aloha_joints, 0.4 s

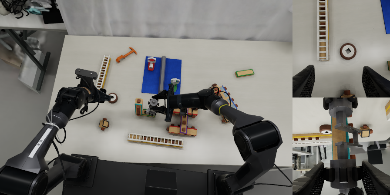R joints 25 108 -55 85 52 53, 282 20 148, 1 86 -50, -100 3 2, 48. L joints -7 70 -43 0 39 -1, 289 266 190, 50 -5 -87, -11 -99 -1, 62. Camera -38 35 950, 39 3 -92, 11 -99 2
[-0.123, 1.219, -0.758, 0.001, 0.676, -0.013, 0.62, 0.439, 1.879, -0.960, 1.489, 0.906, 0.926, 0.48]

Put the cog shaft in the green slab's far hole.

[-0.123, 1.219, -0.758, 0.001, 0.676, -0.013, 0.63, 0.434, 1.896, -0.961, 1.504, 0.906, 0.902, 0.05]
